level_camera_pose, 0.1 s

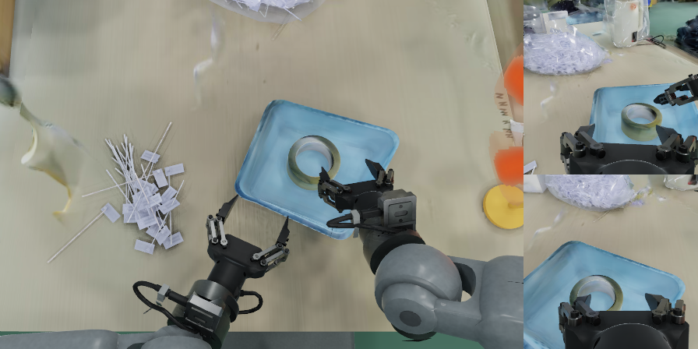R 144 725 196, -12 73 67, 98 0 18, 81. L -4 681 113, 35 50 79, 92 0 -40, 89. Camera 853, -1 97 24, 100 1 0
R536681299488573567598500518081 L499670278535550579592500460089

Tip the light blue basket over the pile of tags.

R537678298488571569598500518082 L499670278534550579592501460089
